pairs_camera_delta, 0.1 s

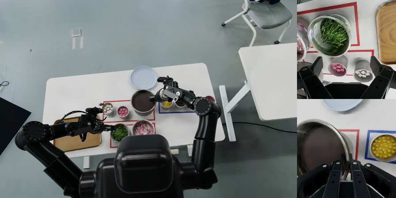R 39 11 1270, -32 22 92, 95 4 32, 13. L -241 172 1180, 21 21 96, -98 -1 21, 87. Camera 1313, -2 -40 -91

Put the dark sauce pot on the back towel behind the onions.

R: position x=-6 y=+7 z=+15 rotation rx=+0.1 ry=+0.6 rz=+0.2 grip=-13 | L: position x=+0 y=+0 z=+0 rotation rx=+0.0 ry=+0.0 rz=+0.1 grip=+2
